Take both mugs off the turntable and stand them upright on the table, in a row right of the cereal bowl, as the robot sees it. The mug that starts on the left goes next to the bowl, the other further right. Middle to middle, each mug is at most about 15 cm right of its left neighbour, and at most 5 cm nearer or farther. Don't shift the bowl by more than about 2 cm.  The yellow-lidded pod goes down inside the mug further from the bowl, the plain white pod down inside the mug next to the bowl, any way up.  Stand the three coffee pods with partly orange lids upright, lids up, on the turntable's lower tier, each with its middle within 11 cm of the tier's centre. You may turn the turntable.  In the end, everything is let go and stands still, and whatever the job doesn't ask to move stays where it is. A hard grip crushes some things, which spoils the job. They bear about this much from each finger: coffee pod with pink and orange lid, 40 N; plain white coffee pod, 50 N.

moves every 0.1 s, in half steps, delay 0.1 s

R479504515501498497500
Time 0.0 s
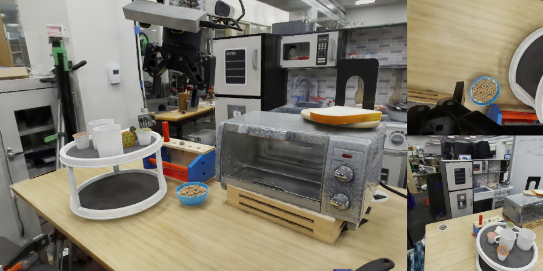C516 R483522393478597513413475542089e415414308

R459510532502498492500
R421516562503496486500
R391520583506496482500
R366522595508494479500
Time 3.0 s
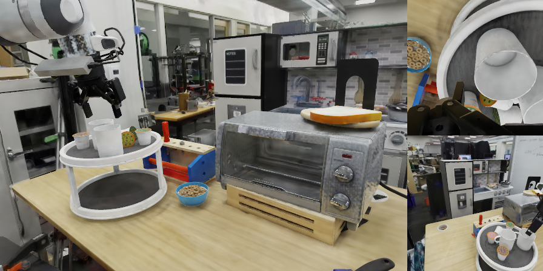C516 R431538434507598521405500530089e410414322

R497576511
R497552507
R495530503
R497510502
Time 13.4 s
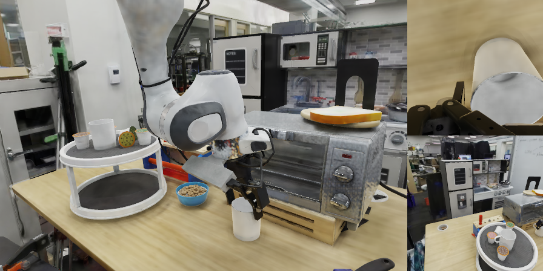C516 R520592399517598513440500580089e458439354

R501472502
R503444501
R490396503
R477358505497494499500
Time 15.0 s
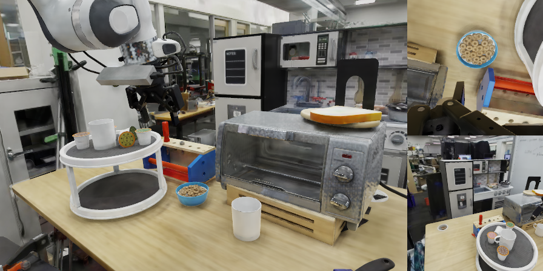C516 R468540428510596525409499542089e417414326

R334458577503464498500
R334466582503464501500
R338476584503466501500
R346482589501468502500
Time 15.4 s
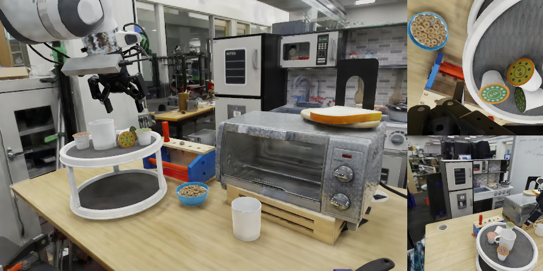C516 R439533440507595530402501518089e412414323

R368492580501474502500
R390502574499478503500
R433510555499488503500
R467510541499494503500
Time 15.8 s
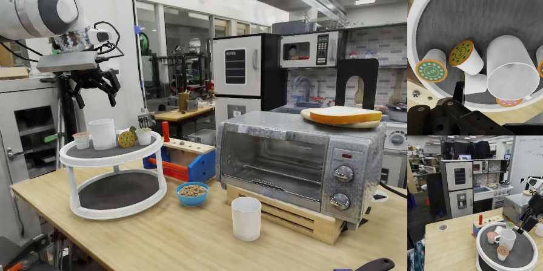C516 R421531448503595531400501504089e410414325

R488508531
R495506526
R496504524
R496502524
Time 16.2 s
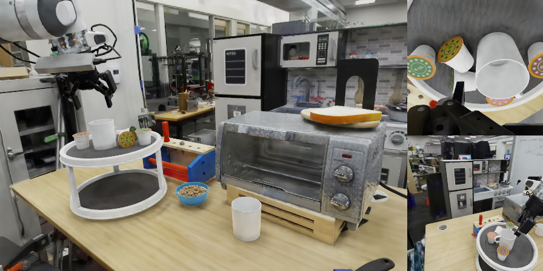C516 R420532449502595531400501504089e411414327

R496504521
R498504515
R498504508
hold
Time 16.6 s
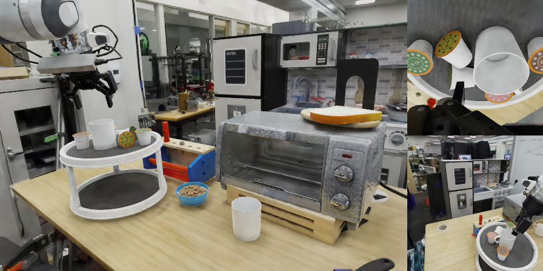C516 R420532451501595531400500503089e412415329

hold
hold
R501496497
R501496497
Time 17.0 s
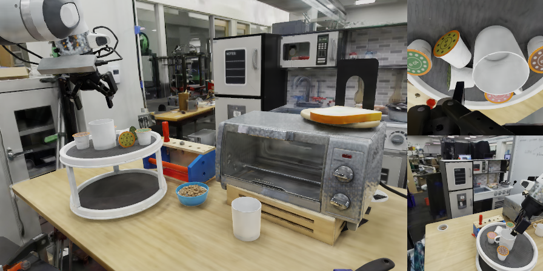C516 R420533452501595531400500504089e412415330

R501496497
R501496497
R501496497
R501496497
R501496497
R501498497
R501498497
R500500496
R500502496
R500502496
R500502496
R501526502
R502548511
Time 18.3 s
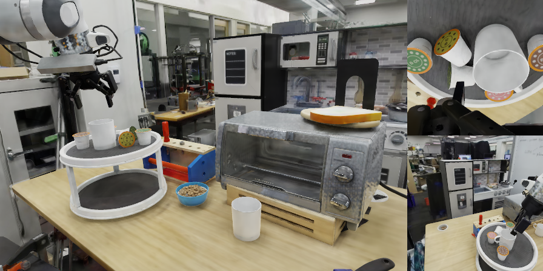C516 R420532452501595531400500504089e412415330

R500568519
R501584528
R502588534
R503586536
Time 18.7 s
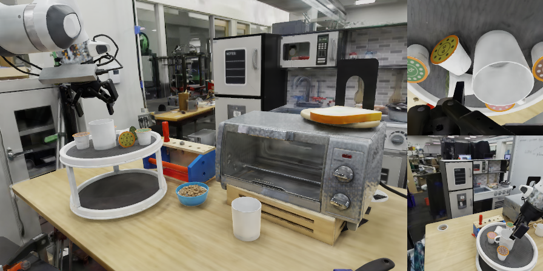C516 R420539452502595532400501504089e413416335

R504562533
R504536530
R505518527
R505506523
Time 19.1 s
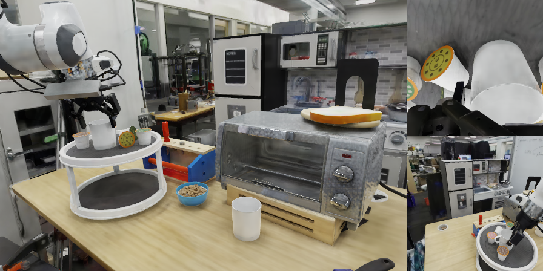C516 R419548454502595531400501504089e416418343

R504504521
R504506518
R505508516
R503508510
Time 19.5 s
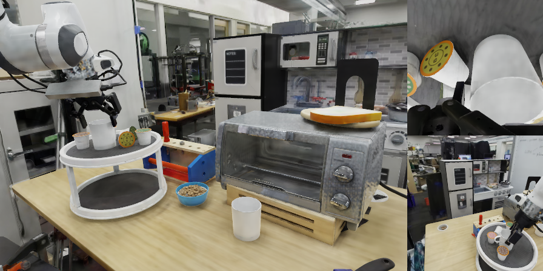C516 R420548456502595532400501504089e416418343

R503506505
R502504503
hold
hold
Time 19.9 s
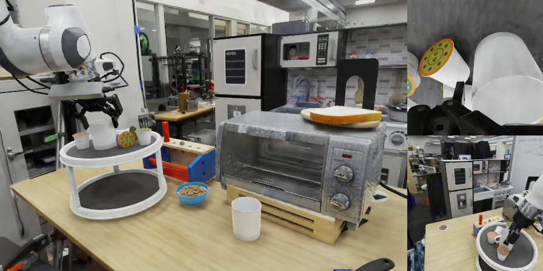C516 R420549457501595531400500504089e417419345

hold
R498496497
R498496497
R498498497
R498498497
R498498497
R498498497
R501498497
R501498497
R502498496
R501498497
R501498497
R500498496
R500498496500500500469
R500498496500500500469
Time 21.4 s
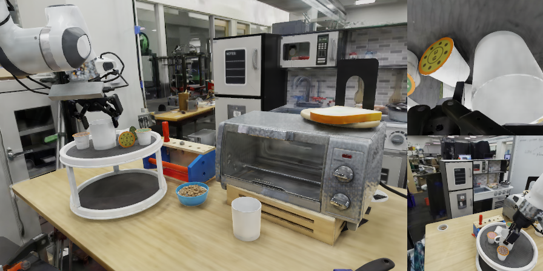C516 R420549457501595531400500504086e417419345

R500498496498500501471
R501500497498500501481
R501500497498500501485
R499500498498500501485
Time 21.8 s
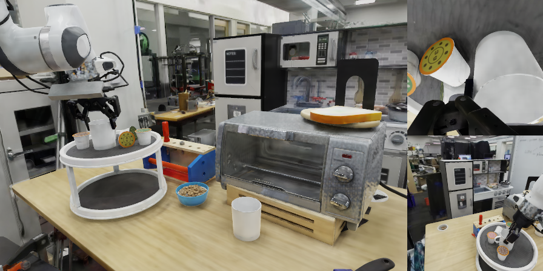C516 R420549457501595531400500504072e417419345

R499472498498500501485
R498442497
R493392488
R489350478499500498490
R528348457499510498490
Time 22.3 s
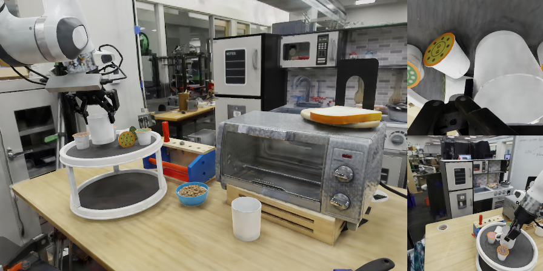C516 R420541456501595531400499505072e415417339

R568360438499520498490
R617430427500528500490
R650496423500534500490
R664552426498536501490
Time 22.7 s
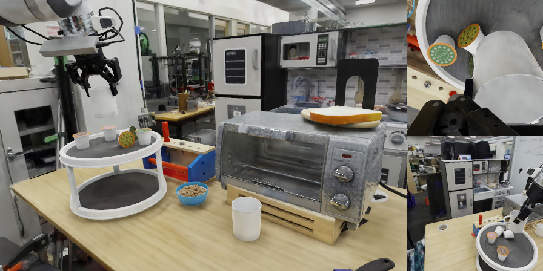C516 R430522449506595531401501516072e411414323

R664578435498536501490
R664584447500534500490
R664586454502534499490
R666586458502534499490
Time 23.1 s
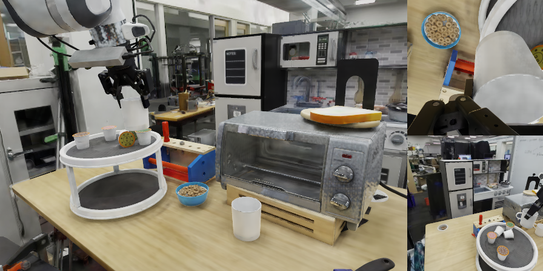C516 R458533435512595528408500538072e414414323

R668588461502534499490
R668590464501534497490
R668592464501534497490
R650602474501530497490
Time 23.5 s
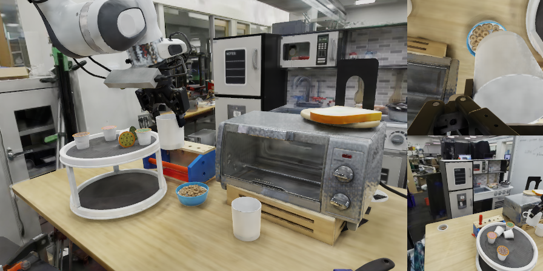C516 R482545425517595526416500555072e422416331

R635612483499528498490
R604624498499520498490
R580632508499514498490
R553634517502508499490
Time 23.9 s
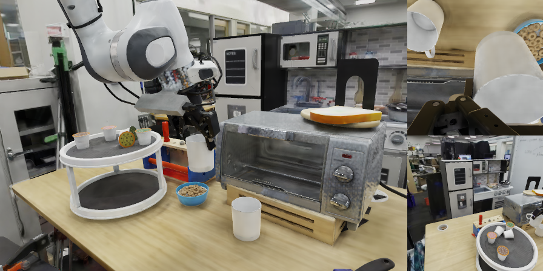C516 R498560419520595523423500564072e433421342

R537634522
R526632524
R522628524
R520614525
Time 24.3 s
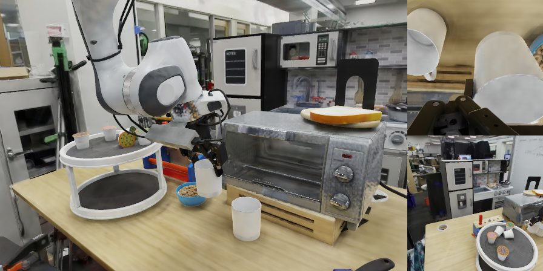C516 R500577419520595523425500566072e443429353

R519600524
R518580522
R517566520
R519546519
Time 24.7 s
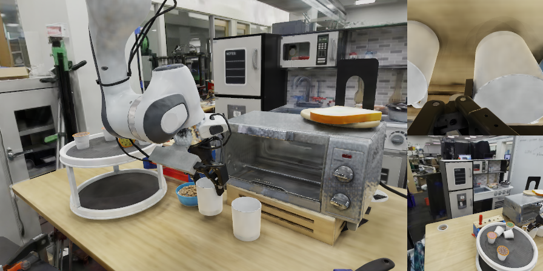C516 R500588420520595523425500566072e448436360

R518532517
R517520516
R514516515
R513514513
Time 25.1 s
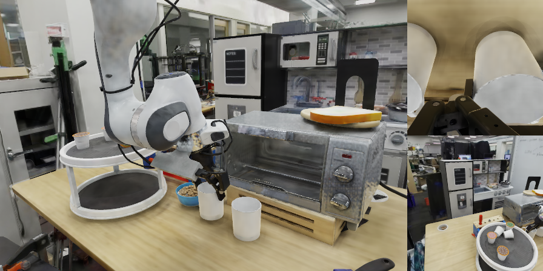C516 R501591420520595523425500566072e450439362

R512514512
R509514511
R507512508
R505508504
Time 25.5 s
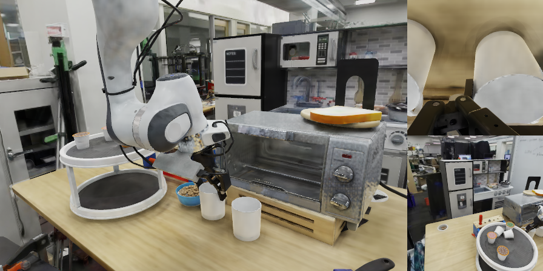C516 R502592422520595524425500566072e451440363

hold
hold
R499496498
R498496497
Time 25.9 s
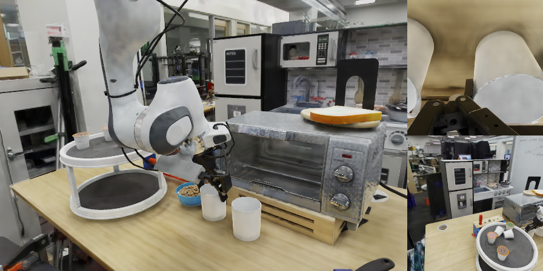C516 R503593422521595524425500566072e452441364

R498498497
R498498497
R498498497
R498498497
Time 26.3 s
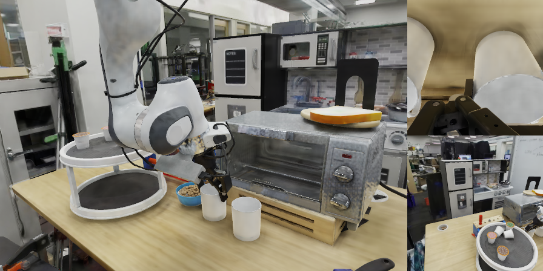C516 R503593422521595524425500566072e452441364

R498498497
R498498497
R498498497
R498498497
R496498498
R498498497
R498496497
R498496497
R498496497498500501517
R499496498498500501517
R499496498498500501517
R499498498498500501509
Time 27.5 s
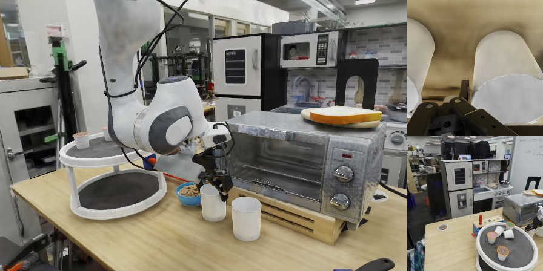C516 R502593422521595524425500566084e452441364

R497498499
hold
hold
hold
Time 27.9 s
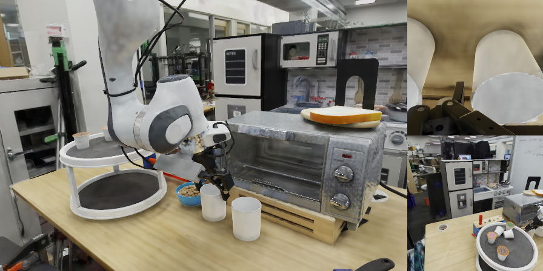C516 R502592422521595524425500566089e451441363

hold
hold
hold
R501472502
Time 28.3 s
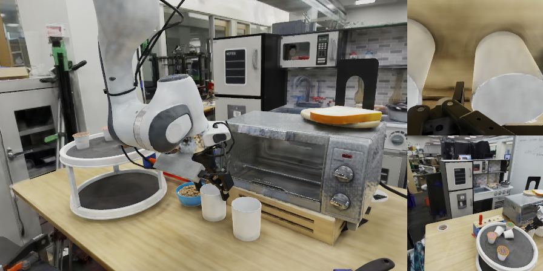C516 R502592422520595523425500566089e451440363

R500444500
R484410493490496506500
R466388483481494514500
R443376476471488518500
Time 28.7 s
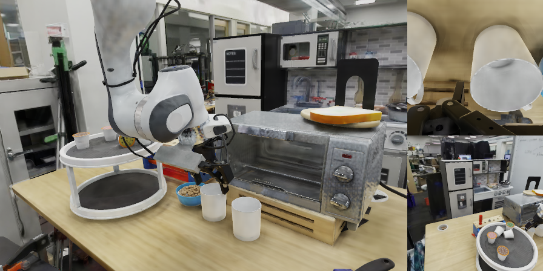C516 R501586422518596521424500565089e447436360

R428374471466484518500
R407380466458472512500
R393390462453462503500
R386410466451454488500
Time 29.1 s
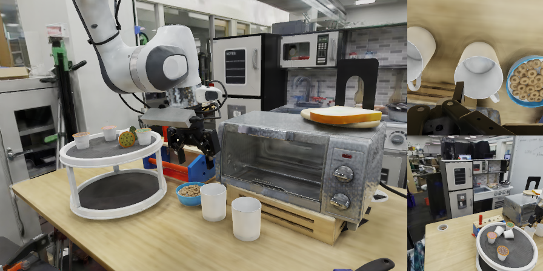C516 R489568419506600503417503556089e435424349

R385428472452450478500
R385446476455448469500
R387456480458446465500
R390460485461444463500
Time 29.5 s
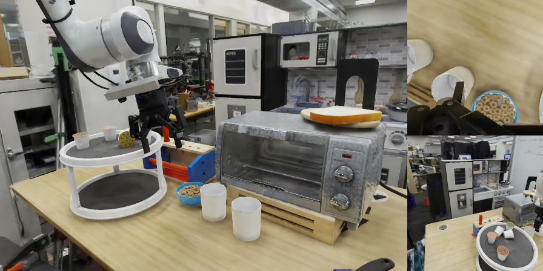C516 R466556415519596478405524522089e423418342

R393460490461442463500
R397460497464442464500
R400462505464442464500
R405464518465440462500
